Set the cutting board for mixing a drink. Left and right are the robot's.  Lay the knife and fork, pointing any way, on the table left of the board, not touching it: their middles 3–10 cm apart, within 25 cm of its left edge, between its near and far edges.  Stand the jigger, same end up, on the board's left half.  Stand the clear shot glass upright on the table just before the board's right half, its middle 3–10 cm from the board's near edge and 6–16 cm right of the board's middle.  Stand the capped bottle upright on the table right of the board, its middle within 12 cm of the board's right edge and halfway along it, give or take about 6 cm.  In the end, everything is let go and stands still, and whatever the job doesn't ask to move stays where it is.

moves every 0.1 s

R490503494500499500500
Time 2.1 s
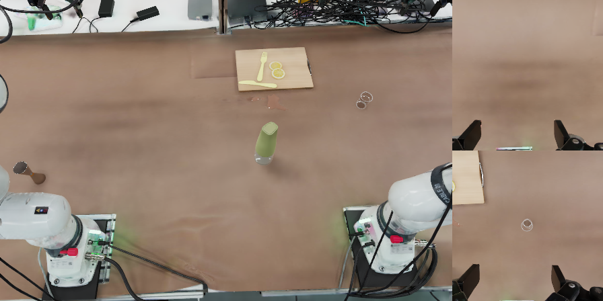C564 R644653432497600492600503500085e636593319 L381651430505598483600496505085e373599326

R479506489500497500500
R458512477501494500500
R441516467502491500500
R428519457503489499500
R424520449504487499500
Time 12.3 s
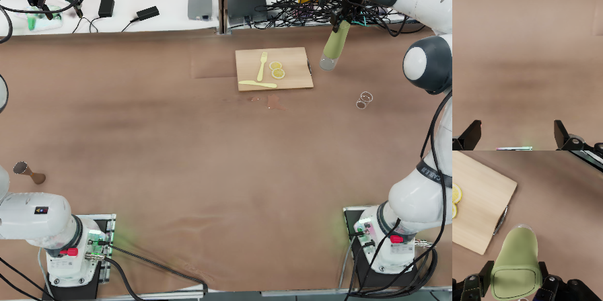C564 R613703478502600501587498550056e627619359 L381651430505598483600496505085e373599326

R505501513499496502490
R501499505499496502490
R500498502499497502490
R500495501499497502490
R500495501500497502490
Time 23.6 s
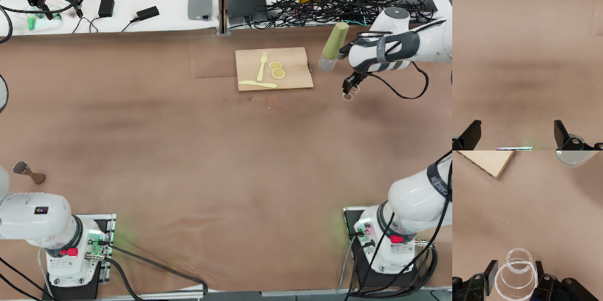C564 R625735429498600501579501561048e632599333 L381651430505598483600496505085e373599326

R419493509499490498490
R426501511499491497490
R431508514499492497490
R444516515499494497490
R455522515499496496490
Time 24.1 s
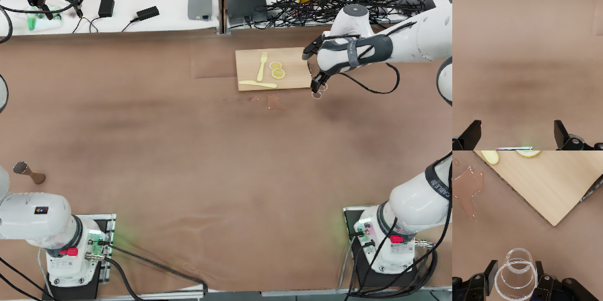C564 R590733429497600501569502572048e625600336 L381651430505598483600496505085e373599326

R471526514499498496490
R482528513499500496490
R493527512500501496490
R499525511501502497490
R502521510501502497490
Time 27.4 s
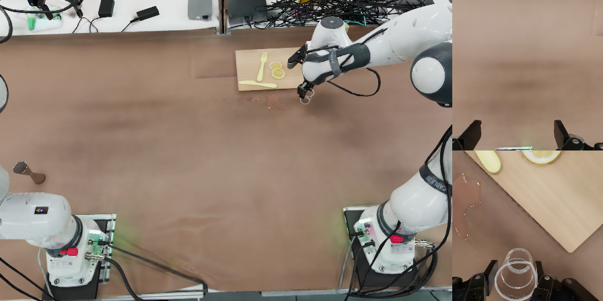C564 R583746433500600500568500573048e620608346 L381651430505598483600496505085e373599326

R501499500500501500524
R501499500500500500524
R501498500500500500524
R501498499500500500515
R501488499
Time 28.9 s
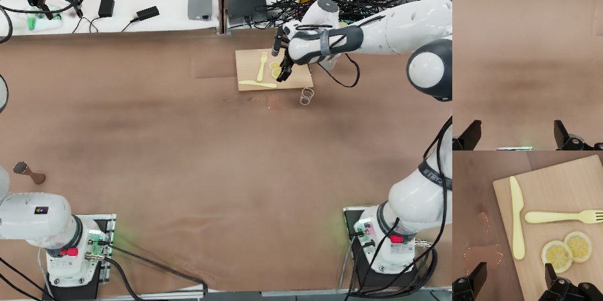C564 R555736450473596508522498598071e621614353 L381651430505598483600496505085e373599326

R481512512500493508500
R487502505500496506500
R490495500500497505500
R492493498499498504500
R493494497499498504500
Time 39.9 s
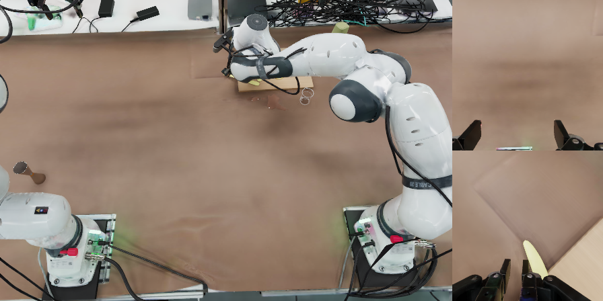C564 R503744460473593523563499578023e591640359 L381651430505598483600496505085e373599326

R555477486505485508522
R566473479504482509509
R570471472503481510500
R559480469502485508500
R546490470502488506500
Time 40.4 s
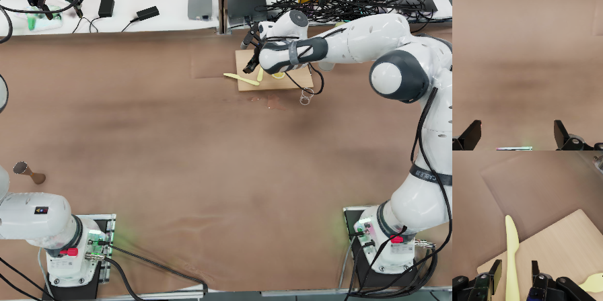C564 R524738461458588522545499589038e610628362 L381651430505598483600496505085e373599326

R527498473501493504500
R511500477500496502500
R502499481
R499496485
R500495488
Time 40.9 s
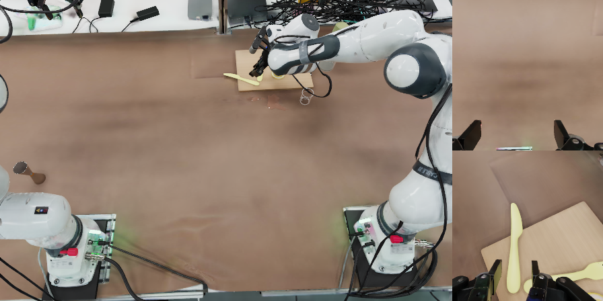C564 R528739458455587521541499591038e616625362 L381651430505598483600496505085e373599326

R502495489
R503495489
R503495489
R503495489
R503495489
R503495489
R503495490
R503496493
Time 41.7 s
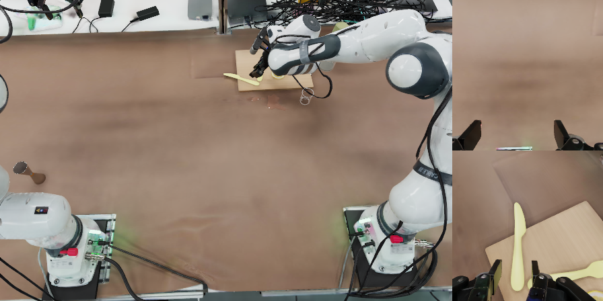C564 R529738455455587521541499591038e616623361 L381651430505598483600496505085e373599326

R502497496
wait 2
R500502502
R500502502
R500502502
R500502502
R499502502
R499501502
R499501502
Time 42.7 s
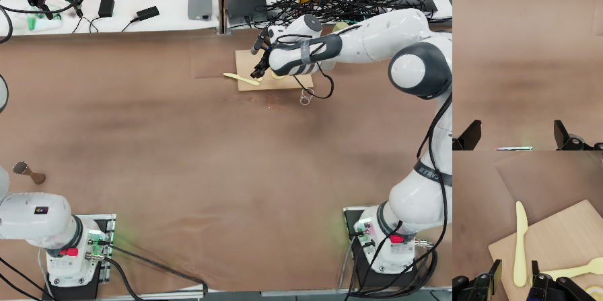C564 R529737454455587521541500591038e616622360 L381651430505598483600496505085e373599326

R499501502
R495515504
R491530505
R488538507
R484541509
R485533511
R487524513
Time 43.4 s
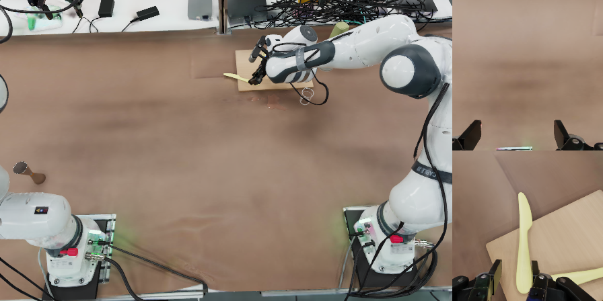C564 R527747453454587520541501591038e615628363 L381651430505598483600496505085e373599326

R491517513
R494512512
R496511511
R496511510
R496513509
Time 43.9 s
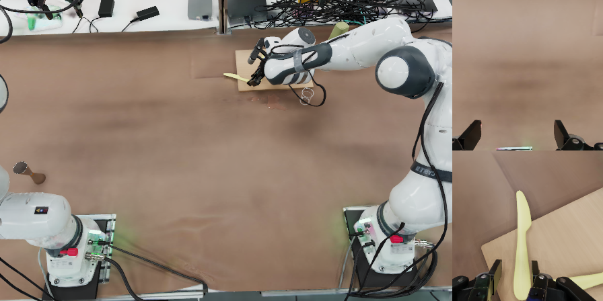C564 R527750454454587520541501591038e614630365 L381651430505598483600496505085e373599326

R496514509
R495512509
R495510509
R495508509
R496507509
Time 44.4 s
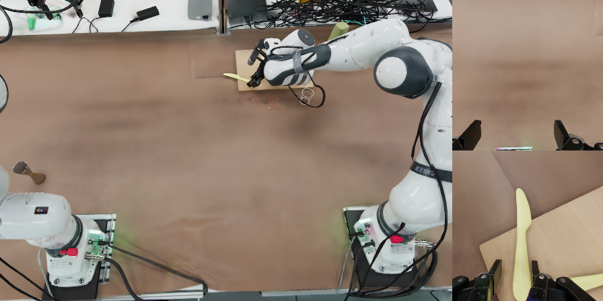C564 R526752454454587520542502591038e614631366 L381651430505598483600496505085e373599326

R496507509
R496506507
R497506506
R498505505
R498505505
R498505505
R498505505
R498505505
R498505505
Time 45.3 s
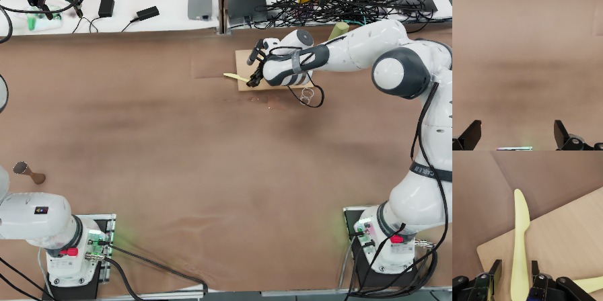C564 R526752455454587520541501591038e613632366 L381651430505598483600496505085e373599326

R498504505
R498503504
R499501502
hold
hold
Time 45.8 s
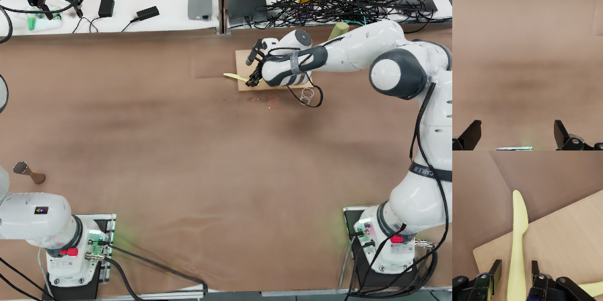C564 R525753456454587521540499591038e612634366 L381651430505598483600496505085e373599326

hold
hold
hold
hold
R501502500499501500462
R501503500499501500462
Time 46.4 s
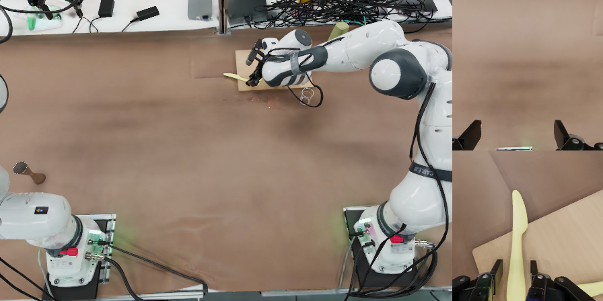C564 R525753457455587521541499591027e612634366 L381651430505598483600496505085e373599326

R501504499499500500465
R499505497498500500482
R499505497498500500482
R499504497498500500482
R499504496
R499503496
R497492497499501500490
R494481498499503500490
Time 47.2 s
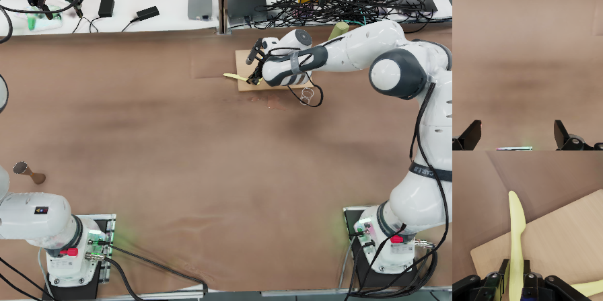C564 R525753457455586522542499591019e611634366 L381651430505598483600496505085e373599326

R473472504499509500490
R455464510499515500490
R438470513499519499490
R428480515499520499490
R435495515499516499490
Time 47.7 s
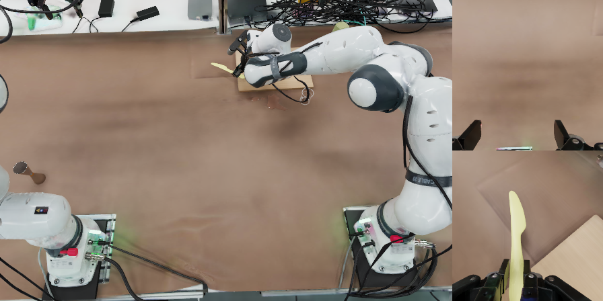C564 R507743460460587530560500580019e597635360 L381651430505598483600496505085e373599326

R445510518500513500490
R465522519500508500490
R481528519500505500490
R493525516
R499520512
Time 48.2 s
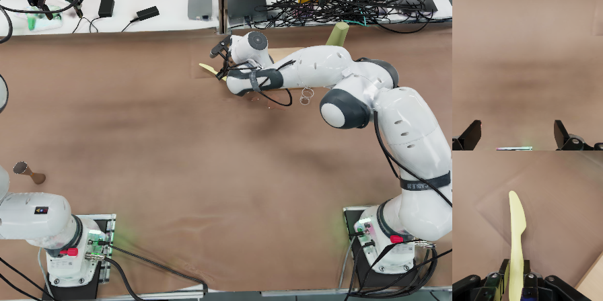C564 R494751463463586534567499575019e585648358 L381651430505598483600496505085e373599326

R500513508
R500509505
R501506504
R501505503
R501502503
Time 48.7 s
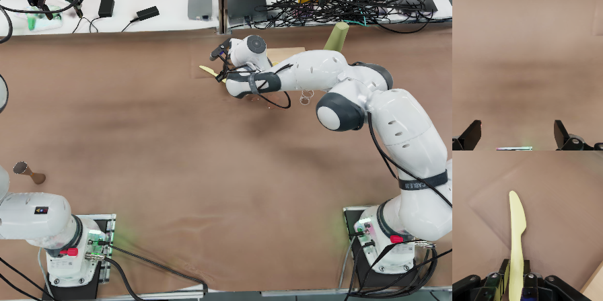C564 R493755464463586534567499575019e584652359 L381651430505598483600496505085e373599326

R501500503
R501499503
R502498502
R502498502
R502498502
R502498502
R502498502
R502499502
R502499502
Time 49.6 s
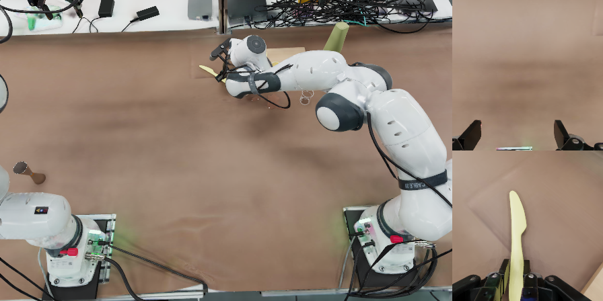C564 R493755464463586534567499574019e584653359 L381651430505598483600496505085e373599326

R502500501
R502500501
R502500500
R502500500
R502500500
R502500500498500499521
R502500500498500499521
R504489499499503499521
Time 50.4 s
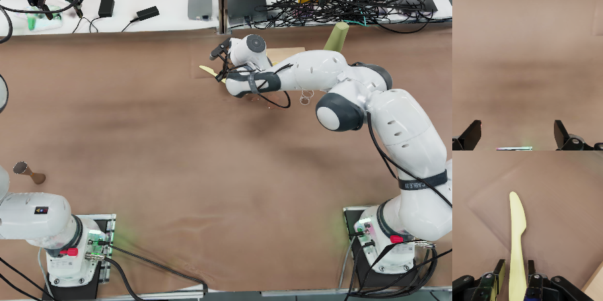C564 R493755464463587534567500574034e584652359 L381651430505598483600496505085e373599326

R507479499499505499510
R523468496497516498500
R537459491495526497500
R552459485493535496500
R561462480492540495500
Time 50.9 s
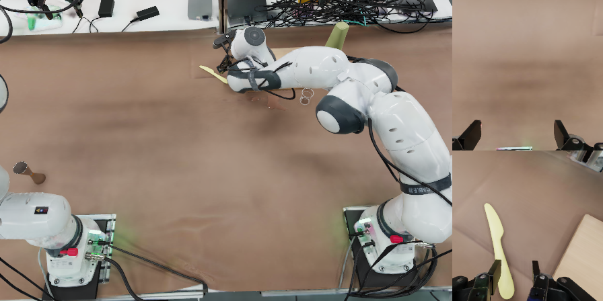C564 R499746467472587540582500557039e582646355 L381651430505598483600496505085e373599326

R568469477490544496500
R572475477490547498500
R575482478490547499500
R576487478491545501500
R563498480492536502500
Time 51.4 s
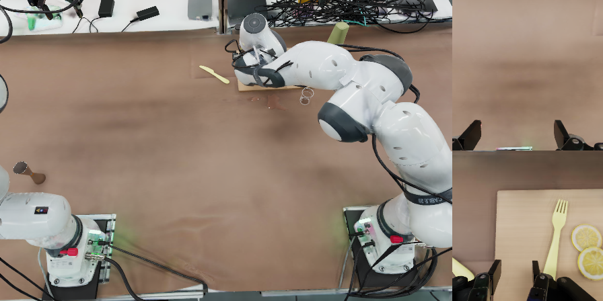C564 R526736465503592539600498497039e579633344 L381651430505598483600496505085e373599326

R549506480493527503500
R529508481494516503500
R514505483496508503500
R505501484497504503500
R502499486497502503500
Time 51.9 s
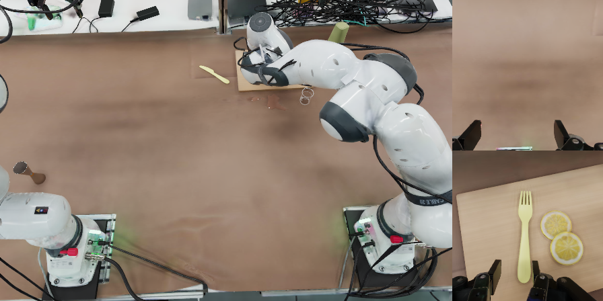C564 R536738464509593536598498480039e579632343 L381651430505598483600496505085e373599326

R501498487497502503500
R502498487497502502500
R503498488497502502500
R503498488497501502500
R503498488497501502500
R503498488497501502500
R503498488497501502500
R503498488497501502500
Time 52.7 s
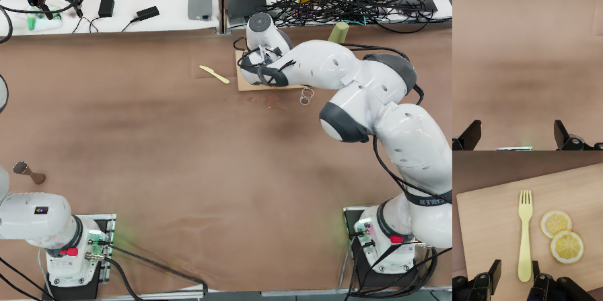C564 R535738464509593536598498479039e579632343 L381651430505598483600496505085e373599326

R503498488497501502500
R502497489497501502500
R502497491
R501498494
R501499497
